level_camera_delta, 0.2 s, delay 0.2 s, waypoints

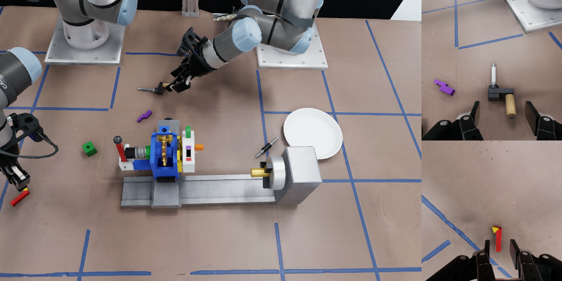R -448 731 276, -12 97 -21, 79 -3 -61, 32. L -85 740 631, -69 72 8, 20 8 98, 62. Camera 792, 5 87 49, 100 -5 0

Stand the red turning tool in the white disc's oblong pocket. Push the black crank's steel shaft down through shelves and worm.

R498513499500502500501 L492509501500500500499
